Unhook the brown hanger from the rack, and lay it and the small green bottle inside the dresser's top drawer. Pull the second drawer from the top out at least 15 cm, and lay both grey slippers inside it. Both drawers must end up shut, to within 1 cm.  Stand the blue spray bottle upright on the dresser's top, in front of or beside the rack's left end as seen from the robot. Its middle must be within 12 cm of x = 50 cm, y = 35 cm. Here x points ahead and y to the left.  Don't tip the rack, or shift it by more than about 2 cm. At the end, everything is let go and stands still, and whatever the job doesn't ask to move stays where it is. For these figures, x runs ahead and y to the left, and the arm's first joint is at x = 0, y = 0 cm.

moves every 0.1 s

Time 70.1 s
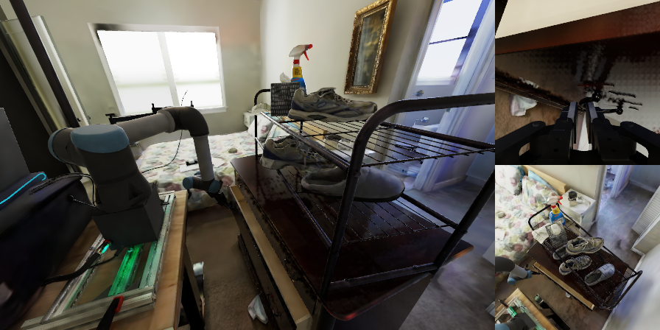C525 R459676467569551448534415460009

R481500495498500507500
R482500496498500506500
R482500496499500506500
R481500496499500505500
R481500496499500505500
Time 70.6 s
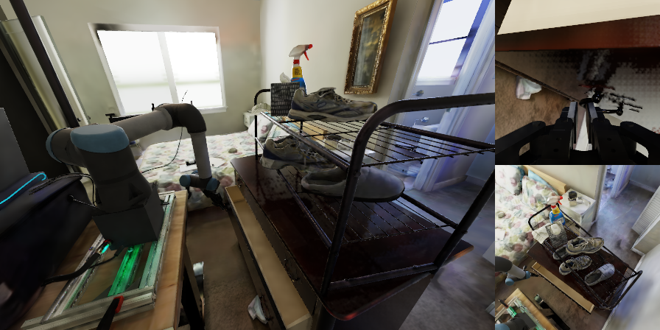C525 R452675465565555447540416463009

R481500496499500505500
R481500496499500505500
R481499496499500505500
R481499496499500505500
R483499496499501505500
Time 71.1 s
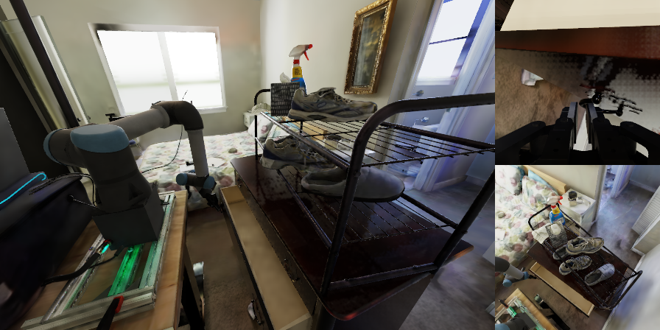C525 R445675462561558445546418465009

R483500496
R482500496
R481500496
R481500496
R482500496
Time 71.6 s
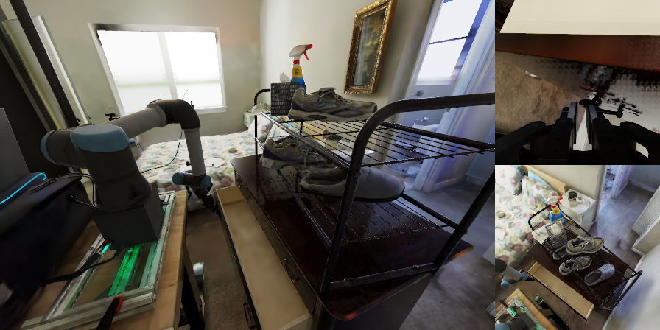C525 R438675460560558445547419465009

R485499497
R485499497
R483499497
R481500496
R481500496
